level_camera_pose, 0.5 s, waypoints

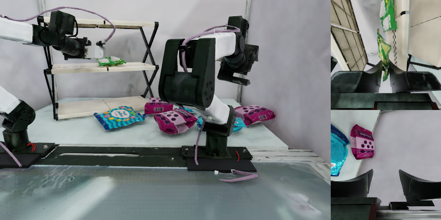R 304 84 799, 42 37 83, 31 -92 25, 84. L -367 25 943, 9 22 97, -3 98 -21, 19. Camera 324, 0 28 96, 100 0 0
R576521450542537583531408525084 L408506486509522597497598479019

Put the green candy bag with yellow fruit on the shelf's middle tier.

L400515503487520597510598481000
